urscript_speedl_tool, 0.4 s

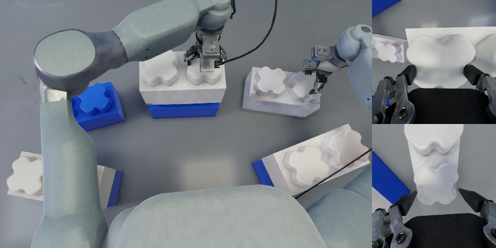R 508 986 428, 0 100 0, 15 0 99, 101. L 61 814 415, 0 100 0, -100 0 -4, 91. Camera 1205, 0 97 25, 100 0 0

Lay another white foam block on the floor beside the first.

speedl(in_tool([0.000, 0.000, 0.000, 0.00, 0.00, 0.00]), a=5) # right
rq_move(0) # right
speedl(in_tool([0.212, 0.023, -0.039, 0.00, 0.00, 0.00]), a=5) # left
rq_move(105) # left
